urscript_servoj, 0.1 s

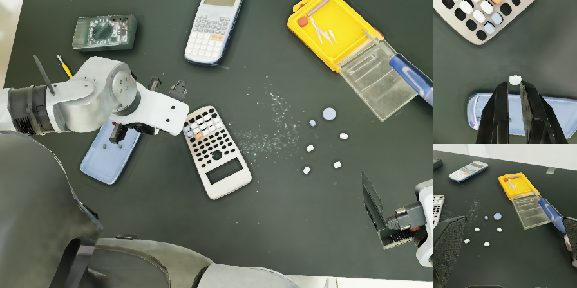R joints 21 -20 -68 -37 30 43 72, 171 -278 162, 89 36 -27, 37 -93 -2, 82. L joints -91 48 -89 -14 -17 58 -63, 265 90 45, 1 2 -100, -97 24 0, 9. Camera 10 -214 702, 32 27 -91, 9 -96 -25
servoj([0.3741, -0.3472, -1.1794, -0.6517, 0.5220, 0.7506, 1.2589]) # right
rq_move(0) # right
servoj([-1.5798, 0.8348, -1.5485, -0.2428, -0.2979, 1.0048, -1.1065]) # left
rq_move(227) # left

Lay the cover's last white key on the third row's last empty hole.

servoj([-1.6600, 0.5685, -1.6507, 0.1268, -0.1304, 0.4582, -1.2222]) # left
rq_move(248) # left
